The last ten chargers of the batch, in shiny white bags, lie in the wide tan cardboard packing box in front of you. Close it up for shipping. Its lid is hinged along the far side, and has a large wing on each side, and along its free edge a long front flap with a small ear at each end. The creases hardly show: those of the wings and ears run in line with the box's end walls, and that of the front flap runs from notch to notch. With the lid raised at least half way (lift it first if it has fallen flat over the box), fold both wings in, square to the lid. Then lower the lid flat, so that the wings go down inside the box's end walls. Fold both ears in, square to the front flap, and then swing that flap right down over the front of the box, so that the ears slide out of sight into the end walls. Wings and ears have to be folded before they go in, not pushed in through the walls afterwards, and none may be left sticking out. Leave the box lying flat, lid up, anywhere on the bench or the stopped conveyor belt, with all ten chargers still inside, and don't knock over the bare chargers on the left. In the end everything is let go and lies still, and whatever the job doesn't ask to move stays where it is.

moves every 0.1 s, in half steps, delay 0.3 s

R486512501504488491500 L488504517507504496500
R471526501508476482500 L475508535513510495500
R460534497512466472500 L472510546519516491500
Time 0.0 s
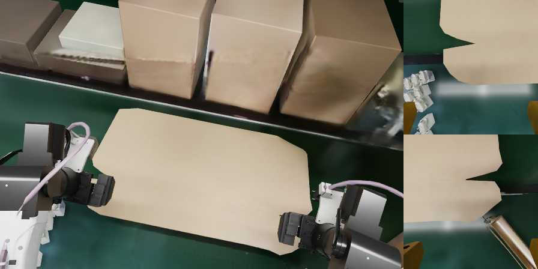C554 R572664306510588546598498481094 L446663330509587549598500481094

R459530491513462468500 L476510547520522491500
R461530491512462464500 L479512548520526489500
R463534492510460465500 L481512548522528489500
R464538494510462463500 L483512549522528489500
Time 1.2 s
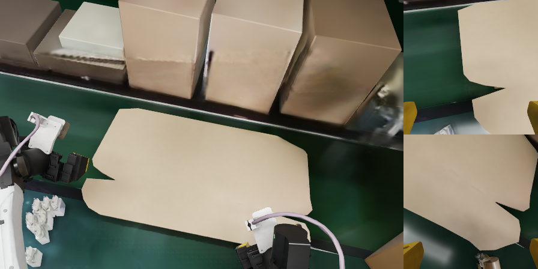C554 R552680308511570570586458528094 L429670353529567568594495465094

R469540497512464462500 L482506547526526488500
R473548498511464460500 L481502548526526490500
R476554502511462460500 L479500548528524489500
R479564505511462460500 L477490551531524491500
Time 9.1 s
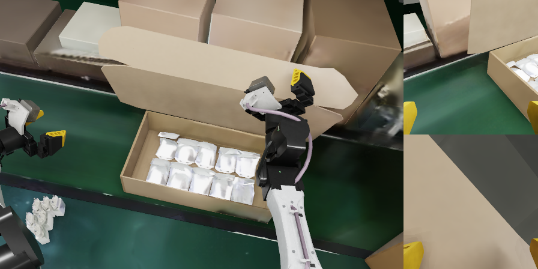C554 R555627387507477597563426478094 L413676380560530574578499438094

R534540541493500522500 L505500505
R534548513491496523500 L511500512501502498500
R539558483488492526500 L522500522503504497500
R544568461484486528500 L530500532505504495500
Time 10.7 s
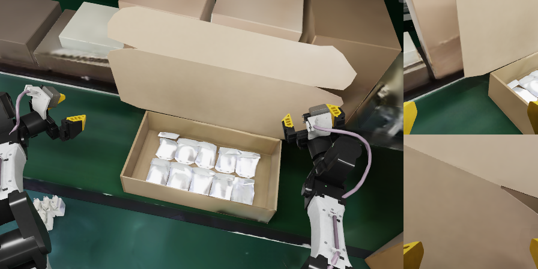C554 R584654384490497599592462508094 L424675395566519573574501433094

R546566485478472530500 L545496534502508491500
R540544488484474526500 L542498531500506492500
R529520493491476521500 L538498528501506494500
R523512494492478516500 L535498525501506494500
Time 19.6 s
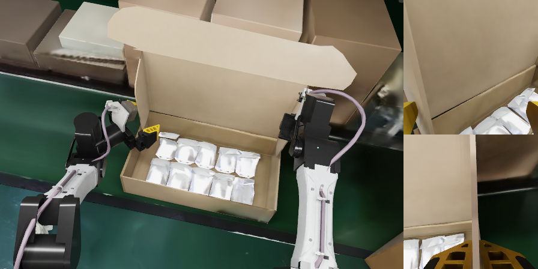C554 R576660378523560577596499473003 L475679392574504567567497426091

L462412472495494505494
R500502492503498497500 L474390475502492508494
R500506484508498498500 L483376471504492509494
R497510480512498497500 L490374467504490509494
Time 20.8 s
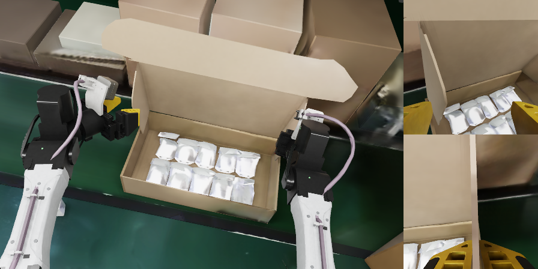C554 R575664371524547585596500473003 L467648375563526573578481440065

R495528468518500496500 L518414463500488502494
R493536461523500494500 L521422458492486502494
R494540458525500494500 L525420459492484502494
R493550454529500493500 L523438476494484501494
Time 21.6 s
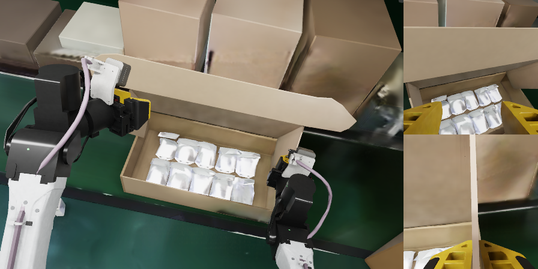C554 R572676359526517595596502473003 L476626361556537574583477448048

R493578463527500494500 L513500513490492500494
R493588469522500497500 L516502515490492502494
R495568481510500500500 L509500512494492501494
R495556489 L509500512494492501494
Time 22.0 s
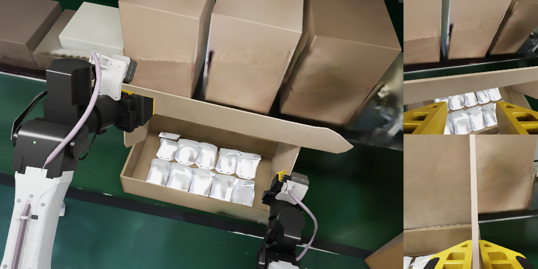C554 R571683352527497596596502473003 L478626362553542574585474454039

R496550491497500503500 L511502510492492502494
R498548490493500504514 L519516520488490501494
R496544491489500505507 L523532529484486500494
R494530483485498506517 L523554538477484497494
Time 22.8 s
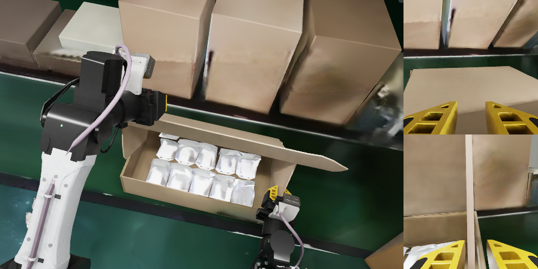C554 R571696346527493596596502473021 L485633367547553570588469465021

R491490428485496508500 L506558515478508495494
R518480438492492510494 L506574515472516494495
R538496446487486513495 L502586516470520493495
R540504451486480518494 L502576516473522492495
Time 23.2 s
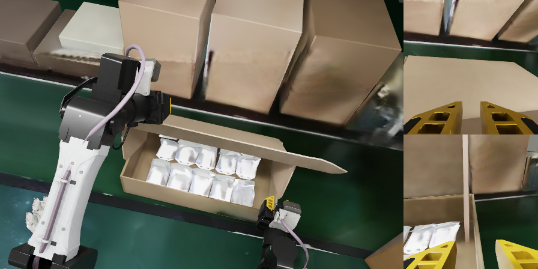C554 R570696338528505596596501472033 L487641371545560566589464472013

R535498467491470521494 L500580525478524493495
R538494479491466523494 L496604534472524496500
R544484487493462524494 L492624543469526499500
R517470502503466514494 L489618548474520504500
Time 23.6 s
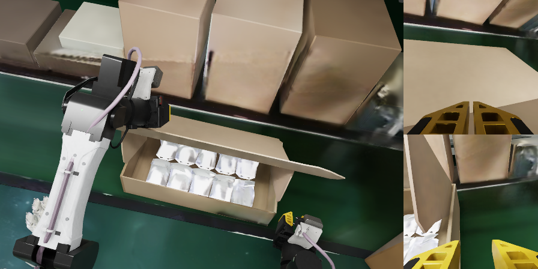C554 R580696326529517594595503470026 L489646368555564554583454469001

R518472506504462516494 L486630553473518506500
R504484509501468514494 L483628558476512510500
R500482510504476509494 L481626560479508513500
R512482505503474512495 L479640560474510512500
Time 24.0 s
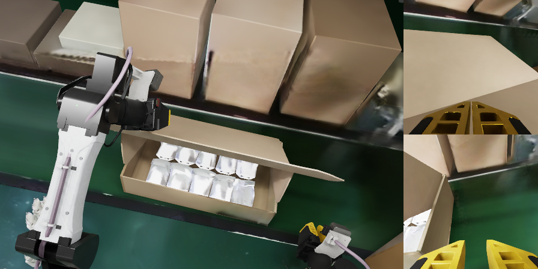C554 R591697321520527594596513476016 L490647365565563543576446464000

R515486505501480512500 L477632557476508512500
R531482501501480512500 L476628555476510510500
R539480499495472522495 L473640543473508515500
R560480494490468529495 L469638524471508517500
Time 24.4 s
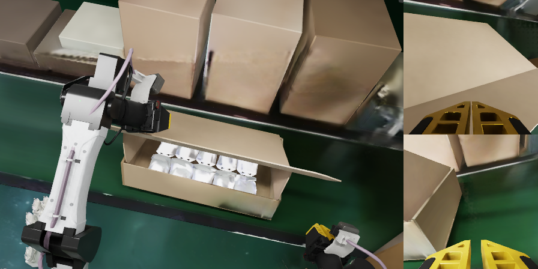C554 R594697321510530595597519484007 L491653365568565534573441465000

R549474499494468526500 L466634506480504527500
R530468505498468519500 L470634493484500535500
R514470509501472512500 L477592475491498531500
R515472511500476510500 L485552462503496522500
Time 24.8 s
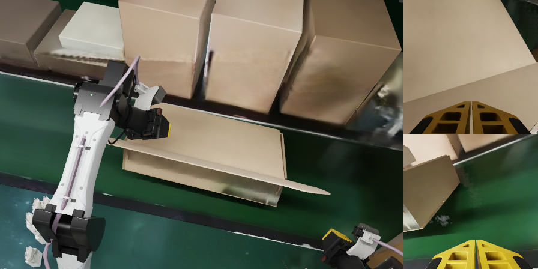C554 R603698318497542591593535486000 L490669368566572521575440473000

R514476509497480513500 L491538463510494514500
R516478508497482513500 L490550459503492512500
R515478511495484512500 L490570465497490507500
R513478511491484514500 L491580471499490502500
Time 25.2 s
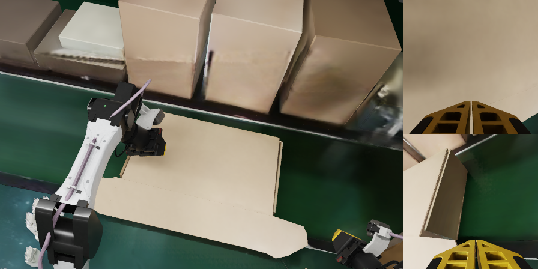C554 R605696317482549586588546492000 L486689367554582517583449478000

R511480514491486513500 L494574473498490500500
R508482517484486512500 L496562476498492499500
R499484515477486514500 L498552482499494496500
R487496524472482513500 L488518482501496494500
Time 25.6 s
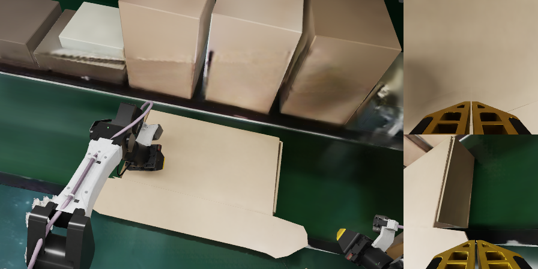C554 R606693317470554578583556493000 L485702363551583521586452480000

R478508530472482511500 L475484481498498492500
R475526533473484508500 L457462483498498490500
R475536533477486507500 L443442487499498488500
R473542533478490509500 L439420494507500486500
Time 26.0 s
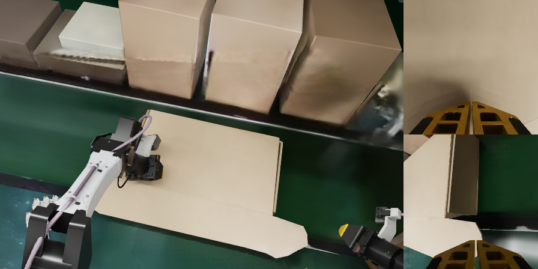C554 R603690317459562566578562490000 L485709361551583523586451483000

R484532526483494508500 L464424504514504489500
R477524524486498510500 L458432506517506486500
R469518526488498509500 L442444499512506483500
R456518531486498510500 L425448497510506481500
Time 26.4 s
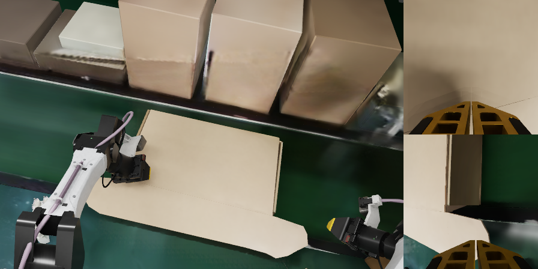C554 R598695321452569553577562489000 L475705358553582520585448491000

R467516524490500511500 L448452504513506487500
R461508519492502510500 L454462505515508486500
R461502516496504509500 L454474498511510485500
R450496516498504509500 L447480500509508486500
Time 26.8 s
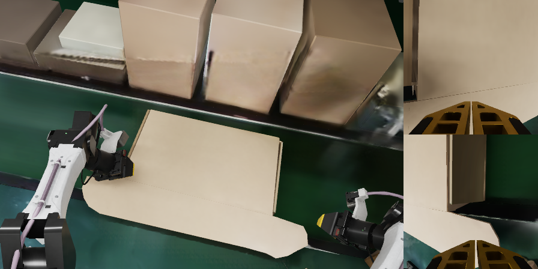C554 R593696324449572547577562488000 L465699357558579521582443492000

R454486513499504506500 L450484506509506486500
R462482511499506506500 L463488507509508487500
R472488511499506506500 L477488507508508490500
R476494510499504506500 L481488509508506492500
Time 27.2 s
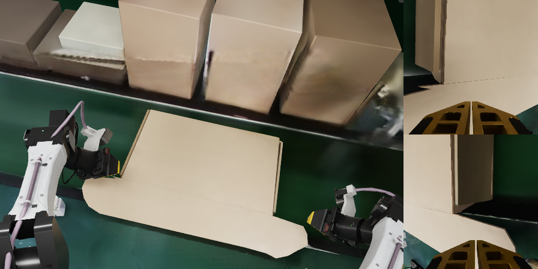C554 R587698325448573544576563487000 L456696356562576522578439491000

R478494509499504506500 L483490506508504492500
R478492509501504506500 L479490505506504490500
R478490509501504506500 L479492505506504490500
R477490507501502506500 L479492507506504492500
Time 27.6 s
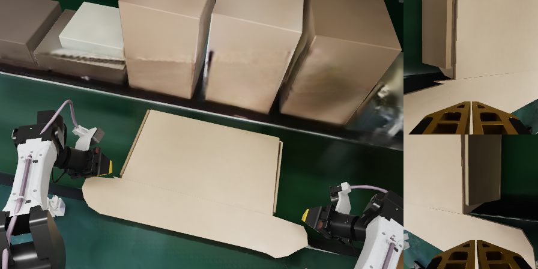C554 R583696326448573544576563486000 L452695356564574522577437489000

R478492509501502506500 L481492507506502492500
R480494509501502506500 L485490508506502492500
R483494508503504505500 L490492509506502492500
R487496507503504505500 L494492508504502493500
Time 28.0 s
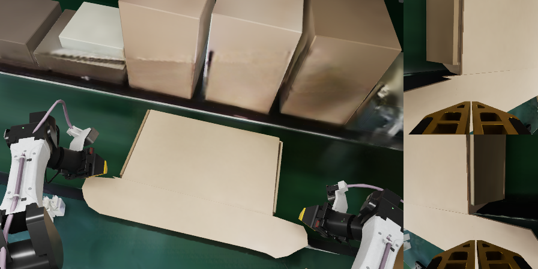C554 R581695326448573544576563485000 L449695355566572521575435489000

R489494507501502506500 L496492507505502495500
R491494506501502506500 L496492507505502495500
R491496506501502506500 L496492507505502495500
R491496506501502506500 L497494507505502495500
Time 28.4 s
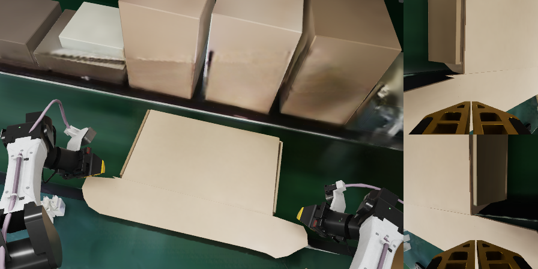C554 R580695327448573544576563485000 L447695355566572521575435488000

R493496506 L497496505503500495500
R495496503 L499498502
R497496503 L500498502
hold
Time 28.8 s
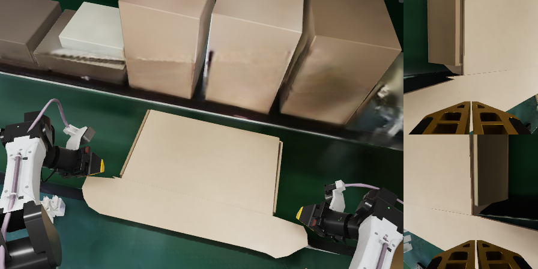C554 R580695327448573544576563484000 L447695356567571522574434487000

hold
hold
hold
hold
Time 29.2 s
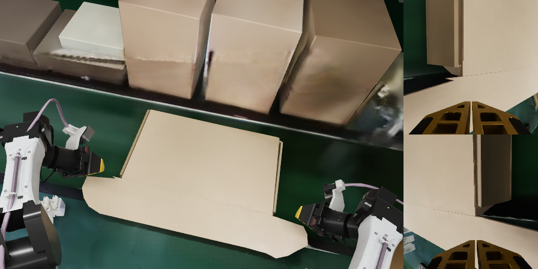C554 R579695327447572545575565484000 L447694356568570523573433487000

R496518476 L488518484500502500500
R493536452502502501500 L476538469
R492542440 L471550456498504500500
R510552455504504499500 L471564464
R522562470 L473570480503506503500
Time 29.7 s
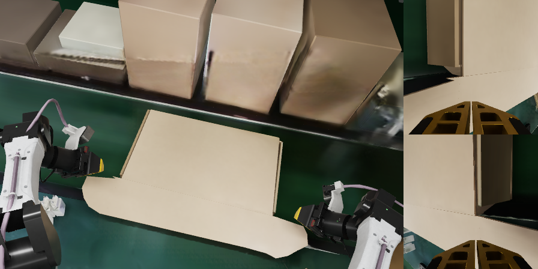C554 R578697326446571545574565485000 L446695355568569523573433487000

R518548481 L482554486502506501500
R515554492 L491568490
R517570504 L497582497
R512564499 L500570492494502499500
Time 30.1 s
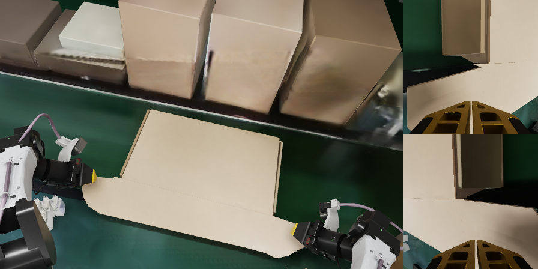C554 R578705319448571547574566484000 L441704352569569523572433486000

R496572499494500508500 L517570486491500498500
R487570505495500505500 L530566487494500499500
R484564504493500506500 L531558484491500498500
R472554503492500508500 L544548479487500497500
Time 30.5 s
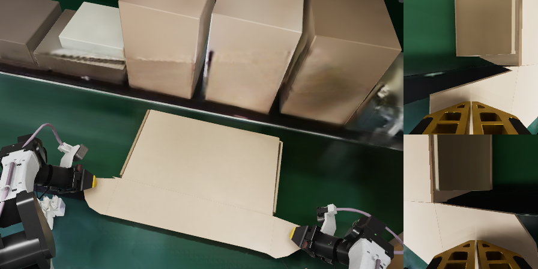C554 R579713320449571549575565486000 L439714353569569523573433483000

R468544505491502506500 L547540481489500498500
R468540505492502508500 L546536479489498496500
R472532503491502506500 L542528478489498498500
R480528501491502506500 L534520480491498498500
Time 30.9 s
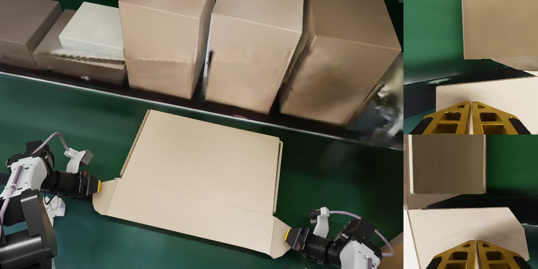C554 R577720322449570550576564487000 L442721354568569524573434482000

R485522499493502506500 L529510483491498498500
R487520499493502504500 L527504483494498499500
R485520499495502503500 L527504483
R482518500495502503500 L529504483
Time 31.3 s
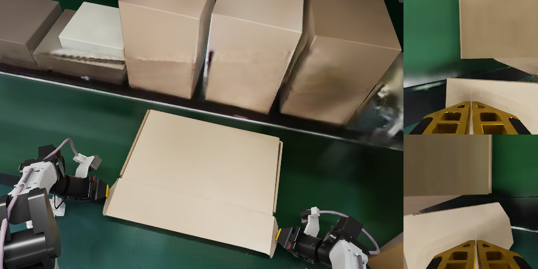C554 R573724323448570549575565486000 L447726353569569522573433484000

R482516500495502503500 L529502483
R487512499495502503500 L525498484
R491508498 L521494483
R497506497 L515492486
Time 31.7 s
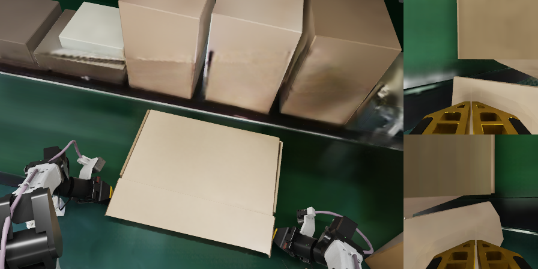C554 R571726323448570549574566486000 L449728352569569521573433485000

R498504499 L513492487
R500504498 L513492487
R500504498 L513492487
R500504498 L510492489
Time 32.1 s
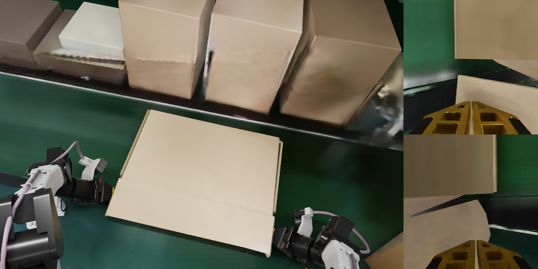C554 R569727324447570548573566485000 L451728352569569521572433486000

R500504498 L505498495
R500504498
R500504498
R500504498
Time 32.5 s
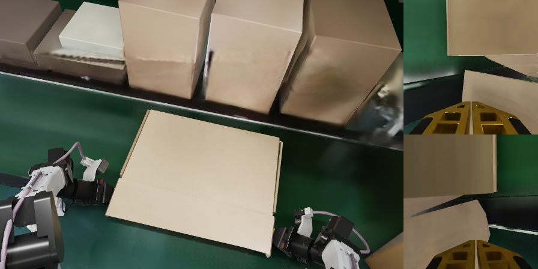C554 R569727324447570548573566484000 L452727351569570521573433486000

R500504498
R500504498
hold
hold
